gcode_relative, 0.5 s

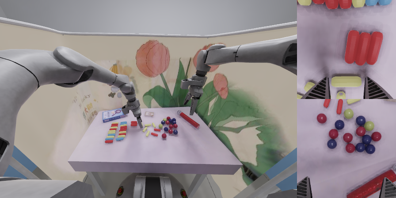R 431 -245 205, 0 8 -100, 100 0 0, 119. L 453 101 24, 5 -23 -97, 98 19 1, 60. Base. Camera -122 25 579, 88 2 -48, 3 -100 1

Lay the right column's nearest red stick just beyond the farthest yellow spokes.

T2 G91 G1 X0.5 Y5.8 Z40.5 A-0.6 B0.0 C10.7 S59.7
